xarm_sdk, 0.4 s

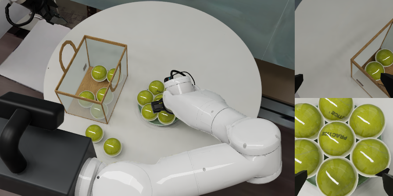R 440 -209 114, 38 18 -91, 50 -87 4, 88. L 582 239 307, 42 -42 -81, -71 -70 0, 87. Camera -200 -302 1165, 52 14 -84, 27 -96 1
right.set_servo_cartesian([439.9, -209.0, 114.4, 177.5, -24.7, 31.0])
right.set_gripper_position(691)
left.set_servo_cartesian([581.9, 239.3, 307.4, -179.7, -36.0, -45.5])
left.set_gripper_position(682)

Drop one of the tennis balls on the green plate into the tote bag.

right.set_servo_cartesian([411.7, -218.8, 96.8, 179.9, -24.2, 30.5])
right.set_gripper_position(695)
left.set_servo_cartesian([581.9, 239.5, 307.3, -179.7, -36.1, -45.5])
left.set_gripper_position(692)
